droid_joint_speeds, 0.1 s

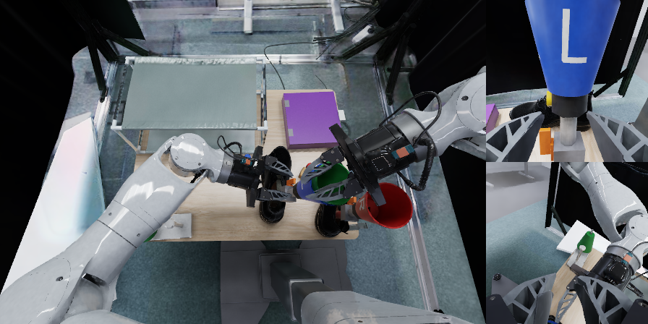R joints -20 -44 20 -118 47 20 57, 253 78 390, -33 78 -53, 86 48 19, 25. L joints 58 -22 -34 -102 -45 -8 -64, 290 89 243, -17 -91 -37, -98 18 1, 44. Camera 165 202 792, 32 0 -95, -1 -100 0

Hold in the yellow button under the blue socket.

[0.00, 0.00, 0.00, 0.00, 0.00, 0.00, 0.00, 0.67, -0.11, -0.01, -0.01, -0.11, 0.06, 0.14, 0.02, 0.17]
